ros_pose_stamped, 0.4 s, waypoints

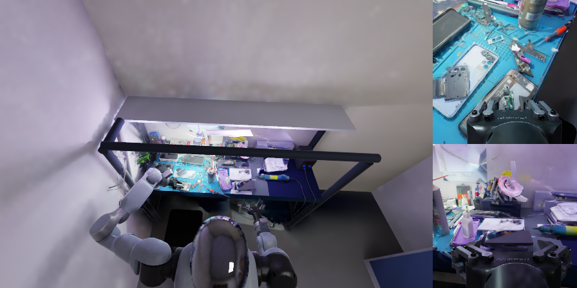R 416 -219 109, 95 14 -29, 15 -99 0, 102. L 522 269 23, 26 -45 -85, -86 -51 1, 37. Camera -64 15 1239, 64 1 -77, 4 -100 2
right_pose: {position: {x: 0.4160, y: -0.2187, z: 0.1094}, orientation: {x: -0.802, y: -0.059, z: -0.593, w: 0.044}}
right_gripper: {position: 0.1018}
left_pose: {position: {x: 0.5224, y: 0.2695, z: 0.0226}, orientation: {x: 0.836, y: -0.476, z: 0.235, w: 0.137}}
left_gripper: {position: 0.0374}

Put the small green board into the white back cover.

left_pose: {position: {x: 0.5202, y: 0.2733, z: 0.0163}, orientation: {x: 0.837, y: -0.475, z: 0.235, w: 0.136}}
left_gripper: {position: 0.0359}
